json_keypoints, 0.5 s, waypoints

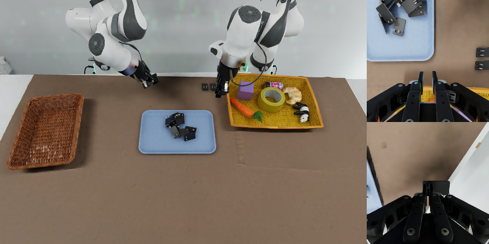R 252 -147 99, -34 45 -83, -94 -25 25, 6. L 371 126 146, 1 -13 -99, -100 2 -1, 18. Camera 1033 -45 868, -58 3 -81, 2 100 2
{"right": {"points": [293.4, -200.7, 198.2, 264.3, -144.0, 95.8, 240.3, -150.4, 102.3]}, "left": {"points": [369.5, 141.1, 264.8, 351.7, 126.4, 145.6, 389.4, 125.7, 146.0]}}

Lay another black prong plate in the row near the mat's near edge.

{"right": {"points": [258.5, -131.9, 213.1, 249.8, -98.6, 97.7, 230.1, -101.0, 100.3]}, "left": {"points": [407.8, 88.4, 250.5, 392.6, 74.7, 130.7, 426.7, 89.7, 130.5]}}
